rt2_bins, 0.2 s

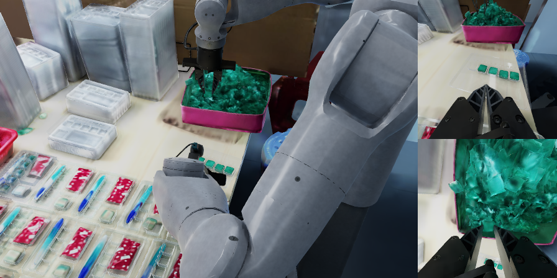R 430 -200 95, 0 0 -100, -92 -39 0, 18. L 326 37 20, 26 -72 -64, -94 -34 0, 0. Camera -28 677 759, 35 -68 -65, -88 -47 2

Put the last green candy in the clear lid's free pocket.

0 124 144 129 128 128 129 218 128 128 128 128 128 128 255
